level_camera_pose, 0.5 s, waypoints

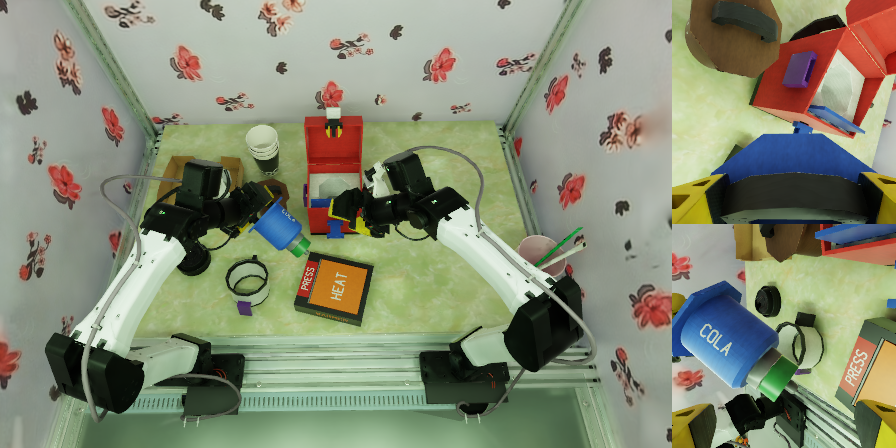R 10 736 427, -80 57 16, 59 81 4, 70. L -176 740 456, 45 72 53, 66 -67 34, 66. Camera 985, -1 87 49, 100 1 0
R502684357420557516559581504070 L456685364545572553566433534066

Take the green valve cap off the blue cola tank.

L457698360561575524545442568025
